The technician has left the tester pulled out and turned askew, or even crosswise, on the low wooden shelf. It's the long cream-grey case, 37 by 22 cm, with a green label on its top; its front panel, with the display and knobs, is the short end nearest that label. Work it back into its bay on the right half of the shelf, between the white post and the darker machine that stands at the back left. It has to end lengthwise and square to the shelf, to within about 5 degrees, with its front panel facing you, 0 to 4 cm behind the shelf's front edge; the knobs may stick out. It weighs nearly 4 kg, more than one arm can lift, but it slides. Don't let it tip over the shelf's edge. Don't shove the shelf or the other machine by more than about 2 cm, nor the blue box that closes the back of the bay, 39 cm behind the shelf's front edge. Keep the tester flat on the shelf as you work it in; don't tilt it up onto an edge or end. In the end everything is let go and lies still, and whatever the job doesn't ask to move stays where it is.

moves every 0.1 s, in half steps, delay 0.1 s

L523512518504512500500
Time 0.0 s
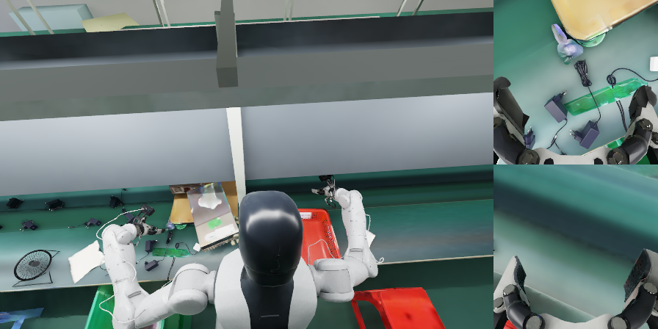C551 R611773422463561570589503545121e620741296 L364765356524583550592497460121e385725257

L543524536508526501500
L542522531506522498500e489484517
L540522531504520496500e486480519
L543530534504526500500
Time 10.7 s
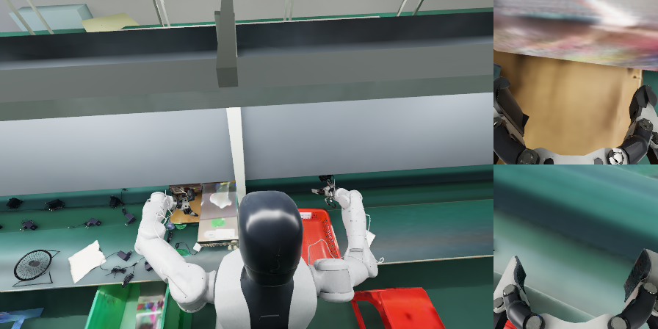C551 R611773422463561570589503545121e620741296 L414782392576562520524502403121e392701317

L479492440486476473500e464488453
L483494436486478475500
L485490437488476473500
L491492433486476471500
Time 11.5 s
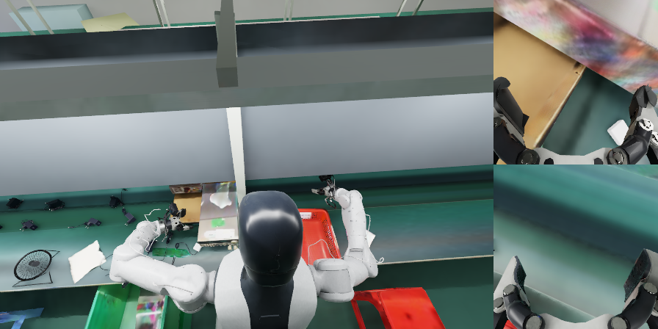C551 R611773422463561570589503545121e620741296 L409777368584533542552471419121e379697293

L502496428486476471500
L502496428488476471500
L502496428488476473500
L504500426486478473500
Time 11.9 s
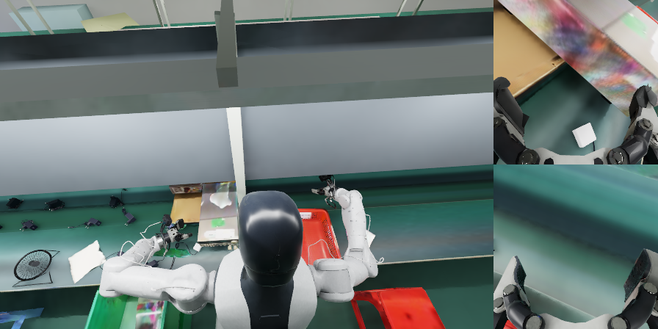C551 R611773422463561570589503545121e620741296 L409775355581519555557454432121e376695282

L504500426486476471500
L508502430486476471500
L512504431486476471500
L519504433486476471500
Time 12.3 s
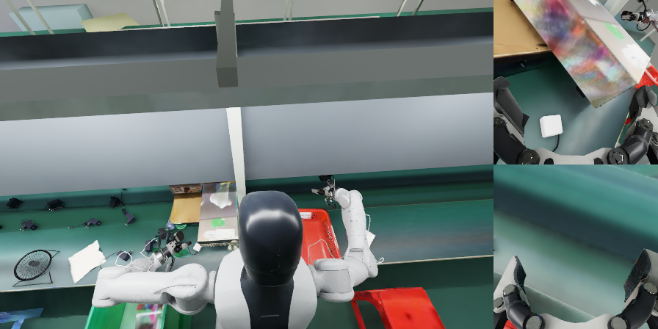C551 R611773422463561570589503545121e620741296 L410775341573508568556437447121e375694275

L523506436486476473500
L531504442486476473500
L539504445486476471500
L552506452486478469500
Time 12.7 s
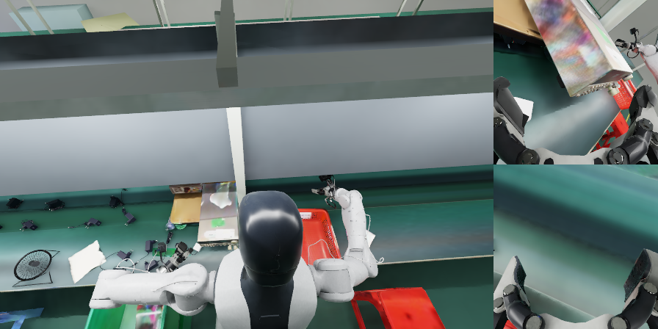C551 R611773422463561570589503545121e620741296 L415775330560500580551423462121e375695274

L559508459486478469500
L567506465486476471500
L571506470486476471500e506544480
L574504478488476469500
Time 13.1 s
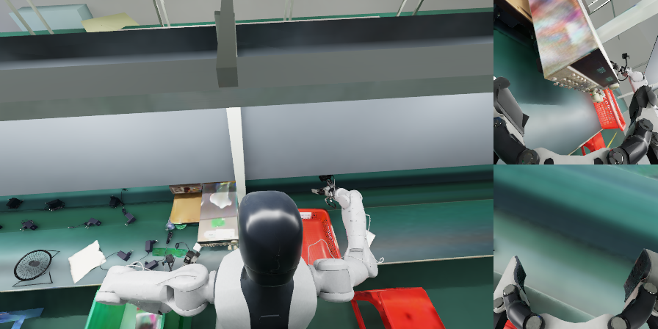C551 R611773422463561570589503545121e620741296 L427776323545497589539411477121e376702276

L574506482486476469500
L547502488492486479500
L547500494491486481500
L560502499490480477500
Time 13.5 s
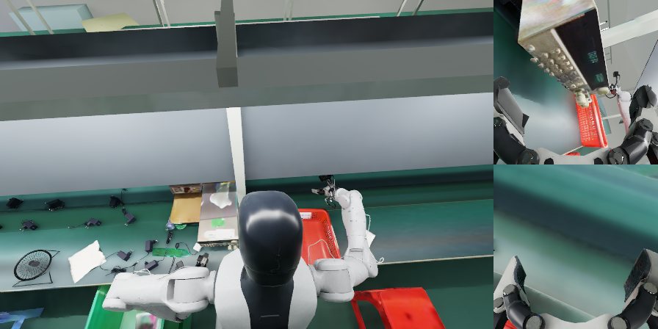C551 R611773422463561570589503545121e620741296 L439776321531497595526404488121e378711271

L552498498494486479500
L542500499493486481500
L544502504493484481500e522544470
L550498502494484479500e527546466
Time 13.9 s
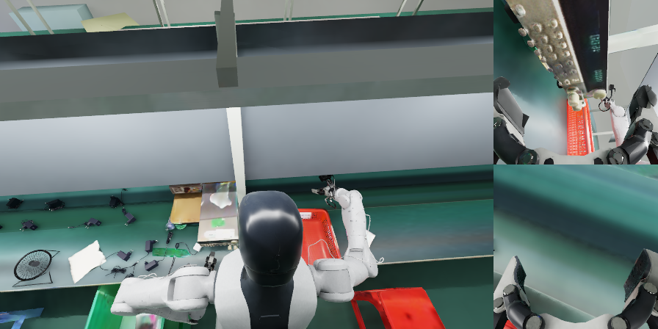C551 R611773422463561570589503545121e620741296 L449777321519498598514401495121e381720268

L526500500495490490500
L522500502497494492500
L524500504497492492500
L526498504497492490500e519522463
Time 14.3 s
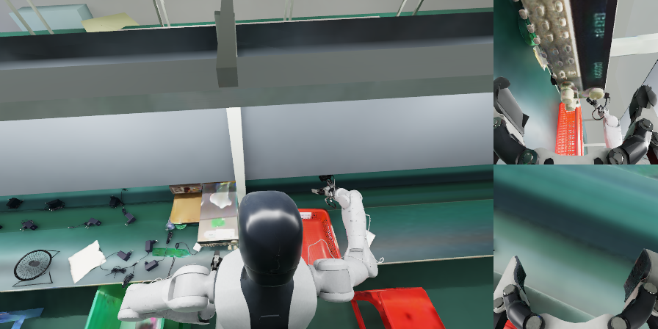C551 R611773422463561570589503545121e620741296 L455777322512500599506400500121e385727264

L520498502497494490500e515514457
L510500499496494494500
L512500501498496494500
L514498503498496494500
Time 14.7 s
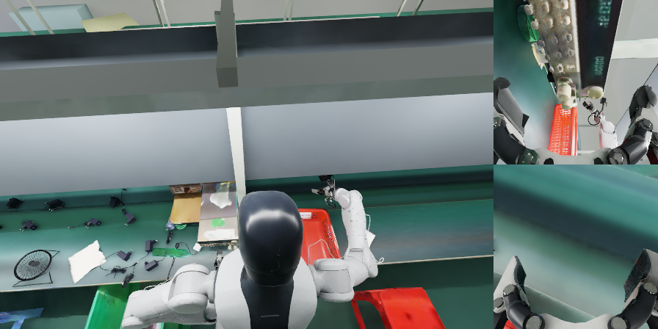C551 R611773422463561570589503545121e620741296 L459777322508502600500400502121e388730258

L512498503498496494500e515508461
L512498501498496496500e518506453
L504500498498496496500
hold
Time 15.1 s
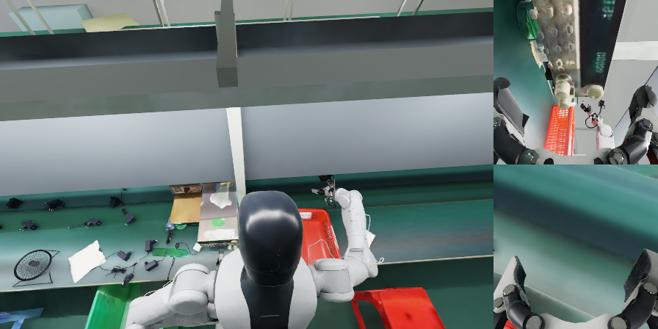C551 R611773422463561570589503545121e620741296 L461777323505503600497400503121e391732254

hold
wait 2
L500498528
L500500550
L498494546e507506493
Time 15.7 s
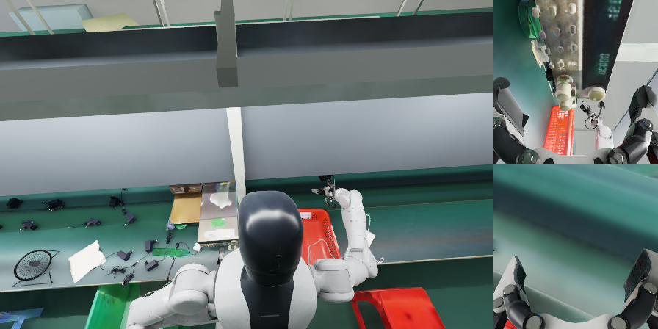C551 R611773422463561570589503545121e620741296 L461778326505504600496400504121e391732253

L499496536e509506485
L493502532
L496500530
L498498524
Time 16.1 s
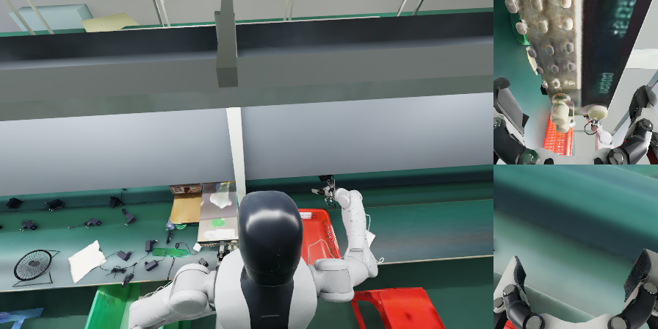C551 R611773422463561570589503545121e620741296 L461777333505503600496400503121e392733253

L500498520
L501498518e507506491
L499498516e507504487
L495502512
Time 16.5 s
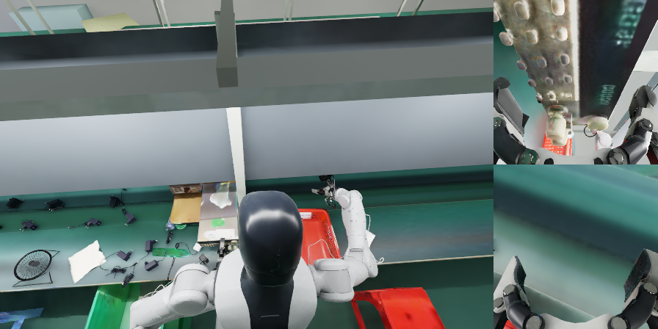C551 R611773422463561570589503545121e620741296 L461777337506502600496400503121e392734253

L497502512
L499500512
L499500512
L500500506500498502460
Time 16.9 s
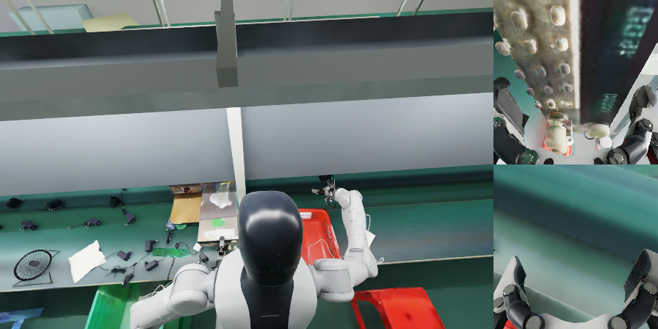C551 R611773422463561570589503545121e620741296 L461777339505503600496400503121e393734253

L500500502500498502460
L500500502502500500460
L498504502500500500460
L498504500500500500460
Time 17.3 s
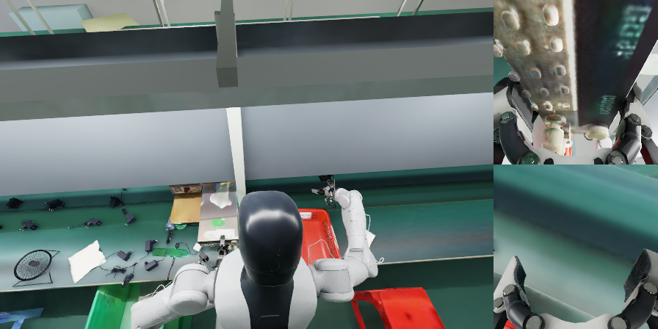C551 R611773422463561570589503545121e620741296 L461777340505502600496400502098e393735253

L498502500500500500460
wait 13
L498498502
L498492502
L498488504
L498486506
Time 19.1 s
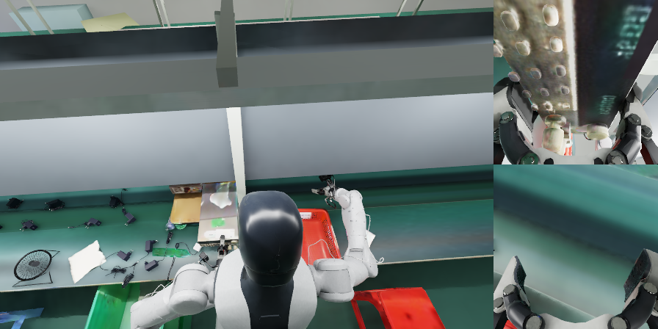C551 R611773422463561570589503545121e620741296 L461776340505502600496400503098e393734253

L499484510
L499484514
L498484520
L498484524
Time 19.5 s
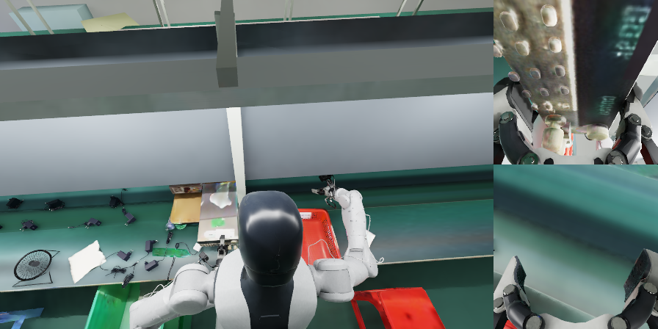C551 R611773422463561570589503545121e620741296 L461776340505504600497400505099e392734254

L498484528
L496484530
L495484534
L493484536
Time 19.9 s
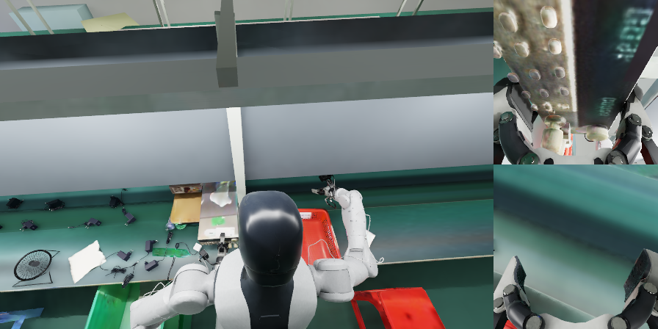C551 R611773422463561570589503545121e620741296 L461776343506505600496400505099e392734255

L493484536
L500500500500500500490
hold
L503500492
